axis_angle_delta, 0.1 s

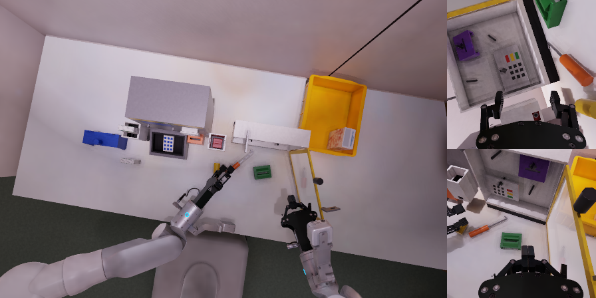R 526 -237 171, 77 28 -57, 34 -94 0, 0. L 576 -53 82, 84 -52 -18, -2 30 -95, 64. Camera 605 -44 812, 5 1 -100, 14 -99 0

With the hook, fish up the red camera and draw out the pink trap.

right position: 0.0 0.0 0.0; rotation: 0.77 0.55 0.32 0.1
left position: -0.1 0.4 -0.2; rotation: 0.83 -0.14 -0.54 17.4; gripper: 6.4
